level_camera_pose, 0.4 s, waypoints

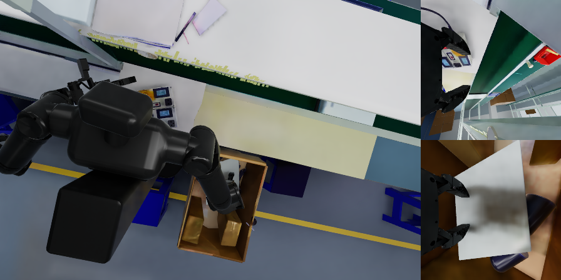R 248 1482 -415, 30 95 -3, 6 1 100, 80. L -279 1168 165, 75 57 33, 61 -79 -1, 90. Camera 1401, 7 99 -10, 100 -8 0
R562870146530595497506501600080 L430792291575557533561421499090

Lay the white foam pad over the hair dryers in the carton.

R562871146530596499506499600080 L430792291576557532561420499090
